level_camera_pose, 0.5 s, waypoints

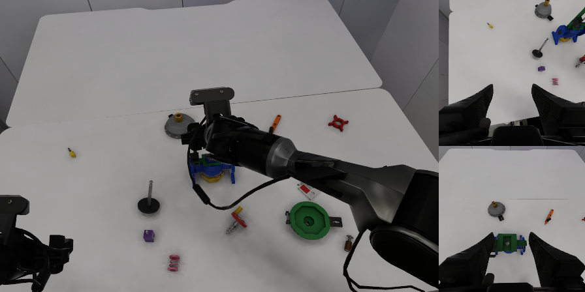R -10 519 433, -11 71 69, 99 0 15, 64. L -295 514 177, 0 87 50, 100 0 -1, 72. Camera 688, 0 80 60, 100 0 0
R497630358489571569599500515064 L426629294500587550600500499072

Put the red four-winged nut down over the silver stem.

R513629375479567571597506524035 L426629294501587550600500499073
